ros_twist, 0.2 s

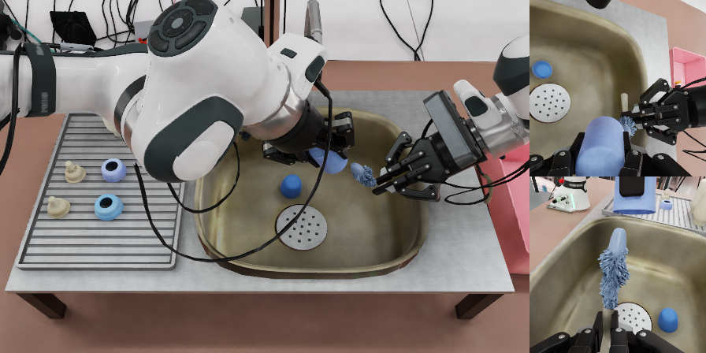R 417 -185 231, -15 78 -60, 95 28 13, 12. L 408 -85 330, 23 -50 -84, -3 -86 50, 44. Camera -1 7 873, 56 1 -83, 2 -100 0

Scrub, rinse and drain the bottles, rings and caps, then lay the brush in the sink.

right_twist: {linear: {x: -0.044, y: -0.123, z: 0.192}, angular: {x: -0.43, y: 0.07, z: -0.34}}
right_gripper: {position: 0.000}
left_twist: {linear: {x: 0.120, y: 0.018, z: -0.047}, angular: {x: 0.46, y: -1.01, z: -0.56}}
left_gripper: {position: 0.004}
